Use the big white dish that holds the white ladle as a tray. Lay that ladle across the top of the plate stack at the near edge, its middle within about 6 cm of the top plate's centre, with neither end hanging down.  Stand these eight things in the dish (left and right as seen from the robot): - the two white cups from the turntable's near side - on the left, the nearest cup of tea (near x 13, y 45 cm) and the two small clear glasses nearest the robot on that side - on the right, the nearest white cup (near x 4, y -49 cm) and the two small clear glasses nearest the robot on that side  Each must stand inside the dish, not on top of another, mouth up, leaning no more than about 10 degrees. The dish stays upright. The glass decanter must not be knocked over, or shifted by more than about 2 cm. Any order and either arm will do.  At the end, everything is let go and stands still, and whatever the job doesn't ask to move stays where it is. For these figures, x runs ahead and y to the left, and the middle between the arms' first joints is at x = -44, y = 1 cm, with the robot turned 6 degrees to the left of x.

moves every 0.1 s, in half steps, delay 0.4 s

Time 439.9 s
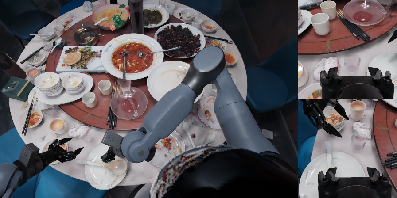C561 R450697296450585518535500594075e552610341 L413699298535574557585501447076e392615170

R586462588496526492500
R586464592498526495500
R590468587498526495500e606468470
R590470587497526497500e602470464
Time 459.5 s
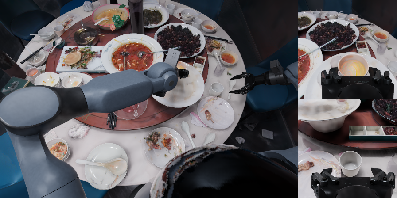C561 R607700381433570523531499595093e647615281 L532662380532566568590500457073e433587284

R453552513 L502576494e494572517
R451548508 L502576494e492582516
R459544507 L500572494
R470532506 L496546501
R478524503 L496534501
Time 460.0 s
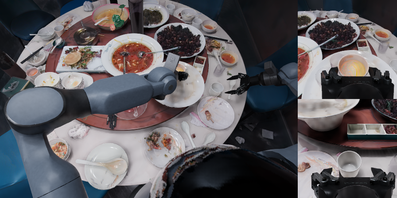C561 R601707384433571524532499595093e646614286 L532670380532565569590502456073e433592285

R489512500501500498462 L500518500497498501514e497536503
R496506499500500500462 L500510500497498501510e495532502
R497500501500500500472 L501504498499500497507
R500500500500500500484 L494506498
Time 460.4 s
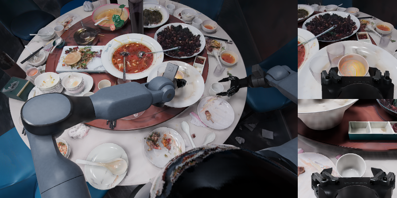C561 R595714386433571523532499595093e643613292 L532680380532566568590501457073e432602287

R500500500500500500484 L495510496
R500500500500500500484 L499510496
R500484500 L496490494
R500468500 L493472491
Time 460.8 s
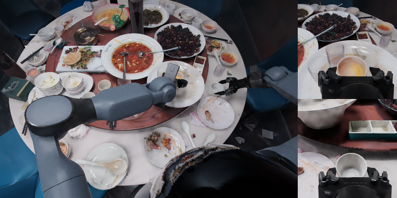C561 R594714386433571523532499595073e643613292 L532680380532566568590501457082e431605287

R494444504 L480452478499498502500
R491430507 L468450463e460488475
R483412511 L450460438497496503493e438492461
R476402513504496501490 L436476418495496502493
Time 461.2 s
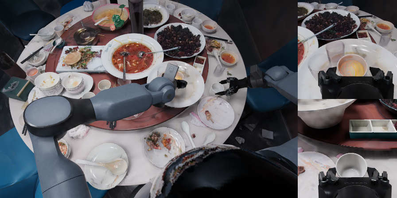C561 R595712385434572522532500595073e644613290 L532679379532567567590500457082e429605286

R456390523503490503490 L428488404495498502495
R441386530503488503490 L418494403495496502500
R435384532504488501490 L413504403495496502500
R437384528504488501490 L410508406495498502500
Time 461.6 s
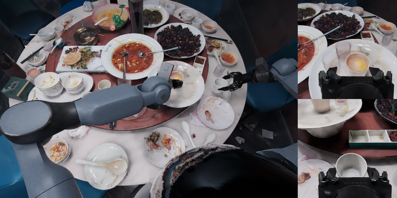C561 R594697386434572521531500595073e646615286 L521671368528569567592501461077e419602278

R420408522504486501490 L403510415493498502500
R407430518504488501490 L398508421492498504500
R389454507501486503490 L391510436495498502500e440480381
R377464507501486503490 L388510445497500503500e448482371
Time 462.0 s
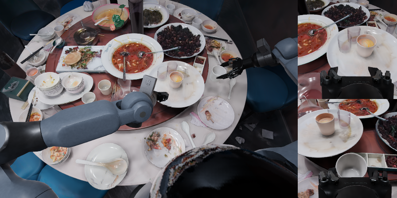C561 R582676390432572516523500597073e644614290 L502671350524572565594500465076e403599262

R380474504500488500490 L377512458
R391478502500488500490 L377514469497500501500
R422484500500490500490 L373520482e480500389
R447490500500494500490 L369522494497498501500e491494406
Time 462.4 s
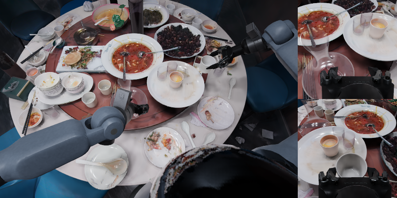C561 R561665394430571511515499599073e639610299 L479673336522575563594501465076e390598239

R474494501 L362524500
R489496500 L363528504
L364532507498498499500
L363532509e502492471
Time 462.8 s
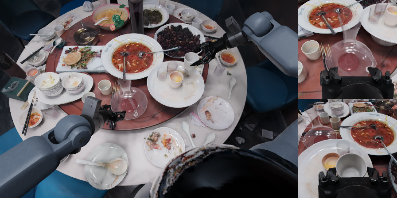C561 R544662394430571506508500600073e634607307 L455677332523576561593501464076e384599216

L361534510e503486484
L358528511
L358528507
L358530505
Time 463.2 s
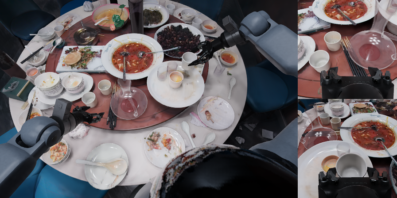C561 R543662394430571506508500600073e634606308 L429683332524576560593500463076e384601205

L357534502
L358532500
L358530498
L356532498
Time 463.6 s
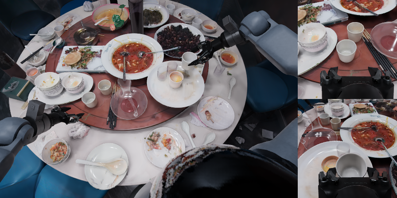C561 R543662394430571506508500600073e634606308 L403688334524576561593500463076e384600204

L365530499499494502500
L372528497499492504500
L406522496
L431516497
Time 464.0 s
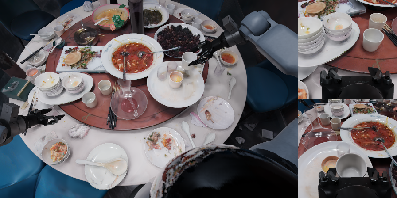C561 R543662394430571506508499600073e633606308 L377694334524576561593500463076e384601209

L466508499
L485504499
hold
hold
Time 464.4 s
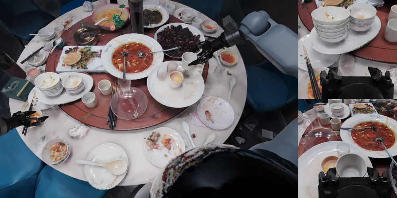C561 R543662394430571506508499600073e633606308 L358698334522576561594501465076e383604216

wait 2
R500518500 L503512510
R500534500 L506522519
R501558496 L511540534
R501572496 L512552545501500498500
R502574494 L513552541
